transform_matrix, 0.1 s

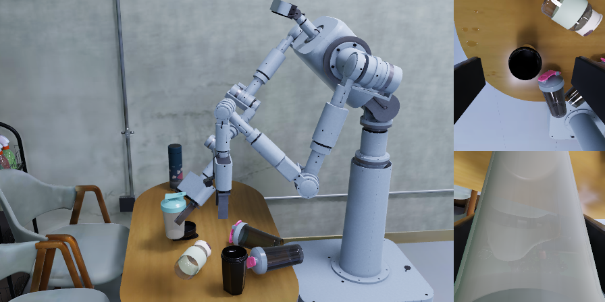R 608 145 139, 67 34 -66, -46 89 -1, 82. L 454 412 297, 2 2 -100, -2 -100 -2, 88. Camera 590 1770 985, -10 -93 -34, -99 11 0
right matrix: -0.584 -0.462 0.668 0.608 -0.309 0.887 0.343 0.145 -0.751 -0.006 -0.660 0.139; gripper: 0.082
left matrix: 1.000 -0.018 0.017 0.454 -0.018 -1.000 0.018 0.412 0.017 -0.018 -1.000 0.297; gripper: 0.088

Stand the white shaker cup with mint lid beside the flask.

right matrix: -0.570 -0.471 0.673 0.609 -0.307 0.882 0.357 0.144 -0.762 -0.003 -0.647 0.192; gripper: 0.041
left matrix: 1.000 -0.018 0.017 0.453 -0.018 -1.000 0.018 0.410 0.017 -0.018 -1.000 0.296
